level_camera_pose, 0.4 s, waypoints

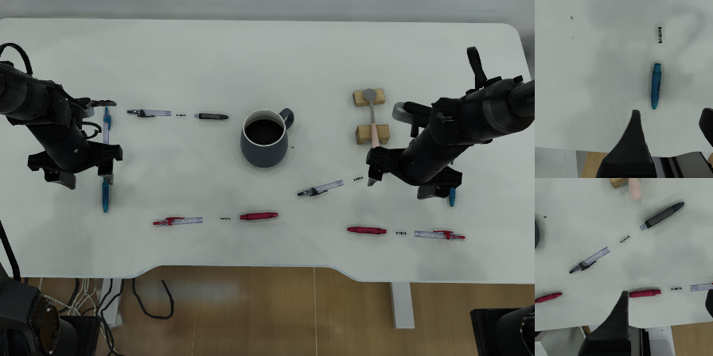R 217 715 319, -12 99 5, 96 12 -23, 80. L -308 744 344, 1 100 -5, 99 -1 13, 60. Camera 826, 0 91 42, 100 0 0
R554679330488599505596512477080 L423686336501600495599499513060

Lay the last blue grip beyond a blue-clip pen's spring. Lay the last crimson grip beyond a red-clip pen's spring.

done
